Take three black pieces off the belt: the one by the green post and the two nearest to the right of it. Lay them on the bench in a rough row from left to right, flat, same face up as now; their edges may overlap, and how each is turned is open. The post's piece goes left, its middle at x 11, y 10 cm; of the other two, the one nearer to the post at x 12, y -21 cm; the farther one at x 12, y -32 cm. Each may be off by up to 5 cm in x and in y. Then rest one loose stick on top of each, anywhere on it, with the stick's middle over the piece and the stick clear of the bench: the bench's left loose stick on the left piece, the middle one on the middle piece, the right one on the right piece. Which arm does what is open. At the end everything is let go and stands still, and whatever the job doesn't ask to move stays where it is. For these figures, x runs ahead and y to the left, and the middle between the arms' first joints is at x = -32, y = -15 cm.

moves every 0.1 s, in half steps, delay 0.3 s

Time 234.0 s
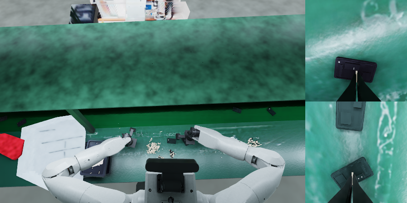C562 R553846344486599501502499600002e645756285 L448847340504599514597499475002e364756271

R496496499 L493496503
R496496499 L493496503
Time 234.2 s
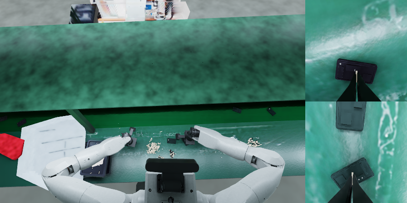C562 R553847344486599501502499600002e645756285 L448846341504599514597499476002e364755271

R496496499 L496496501
R498496500 L498496502
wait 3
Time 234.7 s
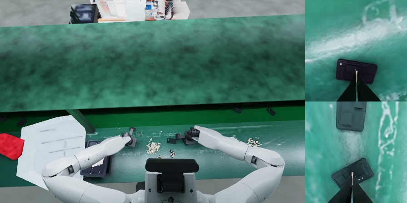C562 R553847344486599501502499600002e645756285 L447846341504599514597499476002e364755271

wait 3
R500498500500498500515 L500498502500500500515
R500496502500498500515 L500496500500500500515
R498476502500498500512 L500490500500500500512
R495456503 L500486500e494476511
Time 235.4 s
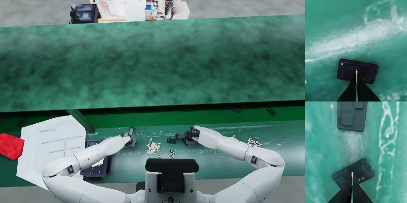C562 R553847344486599501502500600003e645756285 L447846341504599514597500476003e364755271

R449456525502488498516 L501476494505500497500e487466506
R408466548502480498516 L500464498509500496500
